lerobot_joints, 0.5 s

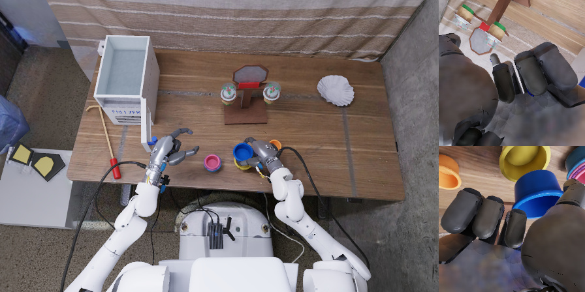R joints -61 -37 -31 -140 -51 -46 38, 460 -61 118, 9 45 -89, -95 31 7, 79, tips -60 -120 234, -63 -214 234, -22 -142 136, 2 -144 130, 17 -149 127. L joints 92 48 -8 -142 -5 13 14, 452 139 267, 34 -81 -47, 91 41 -6, 50, tips -77 140 216, -77 202 217, -40 149 120, -16 154 117, 1 158 112. Camera 50 49 1221, 38 0 -93, 2 -100 1
{"right_j1.pos": -60.7, "right_j2.pos": -37.1, "right_j3.pos": -30.7, "right_j4.pos": -140.5, "right_j5.pos": -51.1, "right_j6.pos": -46.3, "right_j7.pos": 38.0, "right_grip.pos": 83, "right_thumb_x.pos": -59.9, "right_thumb_y.pos": -120.3, "right_thumb_z.pos": 234.0, "right_index_x.pos": -62.8, "right_index_y.pos": -214.0, "right_index_z.pos": 234.0, "right_middle_x.pos": -22.0, "right_middle_y.pos": -142.0, "right_middle_z.pos": 135.9, "right_ring_x.pos": 1.7, "right_ring_y.pos": -144.1, "right_ring_z.pos": 130.4, "right_little_x.pos": 17.2, "right_little_y.pos": -148.7, "right_little_z.pos": 126.5, "left_j1.pos": 91.6, "left_j2.pos": 48.0, "left_j3.pos": -7.5, "left_j4.pos": -142.2, "left_j5.pos": -5.0, "left_j6.pos": 13.2, "left_j7.pos": 14.4, "left_grip.pos": 53, "left_thumb_x.pos": -76.7, "left_thumb_y.pos": 140.2, "left_thumb_z.pos": 216.0, "left_index_x.pos": -76.9, "left_index_y.pos": 201.5, "left_index_z.pos": 217.2, "left_middle_x.pos": -39.8, "left_middle_y.pos": 149.5, "left_middle_z.pos": 119.6, "left_ring_x.pos": -15.6, "left_ring_y.pos": 153.9, "left_ring_z.pos": 116.8, "left_little_x.pos": 1.0, "left_little_y.pos": 157.5, "left_little_z.pos": 112.0}

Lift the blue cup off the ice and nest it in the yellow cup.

{"right_j1.pos": -63.4, "right_j2.pos": -36.6, "right_j3.pos": -30.0, "right_j4.pos": -139.3, "right_j5.pos": -51.1, "right_j6.pos": -46.6, "right_j7.pos": 34.8, "right_grip.pos": 63, "right_thumb_x.pos": -60.0, "right_thumb_y.pos": -119.9, "right_thumb_z.pos": 234.0, "right_index_x.pos": -62.9, "right_index_y.pos": -214.1, "right_index_z.pos": 234.0, "right_middle_x.pos": -21.9, "right_middle_y.pos": -142.0, "right_middle_z.pos": 136.0, "right_ring_x.pos": 1.7, "right_ring_y.pos": -144.1, "right_ring_z.pos": 130.4, "right_little_x.pos": 17.3, "right_little_y.pos": -148.7, "right_little_z.pos": 126.6, "left_j1.pos": 98.1, "left_j2.pos": 50.1, "left_j3.pos": -23.2, "left_j4.pos": -153.5, "left_j5.pos": -7.2, "left_j6.pos": 33.2, "left_j7.pos": 10.2, "left_grip.pos": 36, "left_thumb_x.pos": -74.1, "left_thumb_y.pos": 146.4, "left_thumb_z.pos": 215.2, "left_index_x.pos": -73.5, "left_index_y.pos": 194.0, "left_index_z.pos": 216.8, "left_middle_x.pos": -39.8, "left_middle_y.pos": 149.5, "left_middle_z.pos": 119.6, "left_ring_x.pos": -15.6, "left_ring_y.pos": 153.9, "left_ring_z.pos": 116.8, "left_little_x.pos": 1.0, "left_little_y.pos": 157.6, "left_little_z.pos": 111.9}
